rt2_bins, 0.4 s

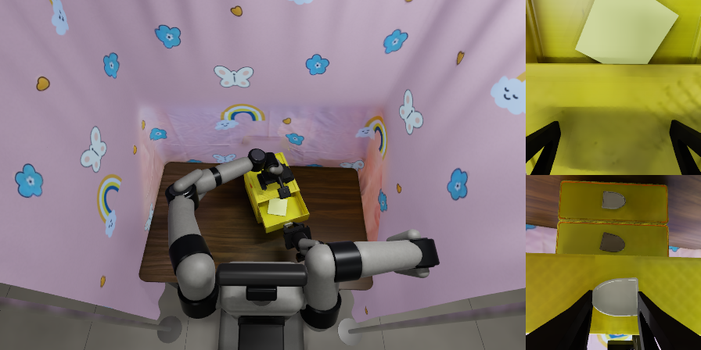R 286 -111 193, 76 29 -59, -35 93 0, 36. L 451 -56 233, 0 -1 -100, -34 94 -1, 89. Camera -118 -2 1292, 50 0 -86, 0 -100 0

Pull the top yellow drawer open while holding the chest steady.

0 94 115 129 128 128 128 173 128 127 128 128 128 128 3
